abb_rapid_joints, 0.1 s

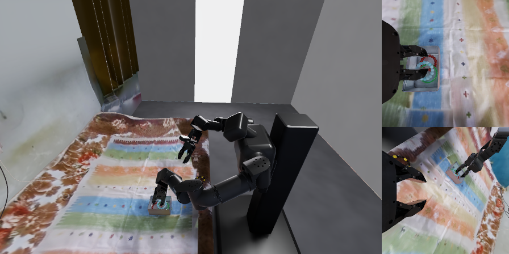R joints -12 -52 4 -132 -58 80 5, 421 -217 187, 44 39 -81, 65 -76 -1, 30. L joints -81 22 -104 -78 31 48 -32, 557 78 64, 24 -14 -96, -97 -2 -24, 8. Camera 283 825 1173, 5 -84 -54, -100 -6 0
T_ROB_R: MoveAbsJ [-11.9,-51.7,4.5,-131.9,-57.9,80.5,5.3], vmax, fine, tool0;
T_ROB_R: g_MoveTo 30.2;
T_ROB_L: MoveAbsJ [-81.3,21.6,-104.4,-77.6,30.9,47.6,-32.3], vmax, fine, tool0;
T_ROB_L: g_MoveTo 8.4;

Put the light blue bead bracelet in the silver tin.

T_ROB_R: g_MoveTo 29.7;
T_ROB_L: MoveAbsJ [-80.8,21.2,-104.8,-76.7,30.5,47.0,-32.4], vmax, fine, tool0;
T_ROB_L: g_MoveTo 0.0;
